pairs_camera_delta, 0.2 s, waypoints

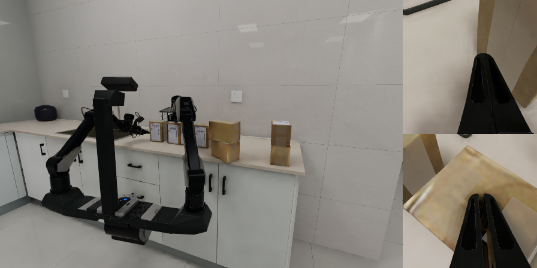R -176 -85 1356, -22 26 94, 97 -5 24, 0. L -380 -9 1463, 78 17 60, 58 19 -79, 0. Camera 371, 0 -97 -22

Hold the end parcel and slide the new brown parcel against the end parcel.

R: position x=+0 y=+11 z=+2 rotation rx=-1.7 ry=+0.1 rz=-0.6 | L: position x=+22 y=+1 z=-6 rotation rx=-0.1 ry=+0.1 rz=+0.0
